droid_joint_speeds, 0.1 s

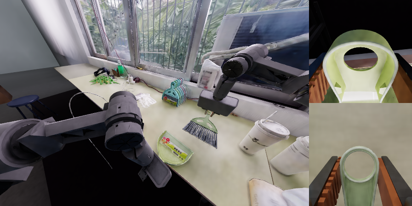R joints 58 82 -39 75 92 68, 715 -310 124, 30 -25 -92, -63 -78 0, 23. L joints -57 99 -65 86 -79 -28, 492 -8 50, 18 -19 -96, 73 68 0, 38. Base. Camera 358 2 458, 81 -1 -59, -1 -100 1

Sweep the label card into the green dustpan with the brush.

[0.00, 0.00, 0.00, 0.00, 0.00, 0.00, 1.00, 0.00, 0.00, 0.00, 0.00, 0.00, 0.00, 1.00, 0.048, -0.006, -0.02]
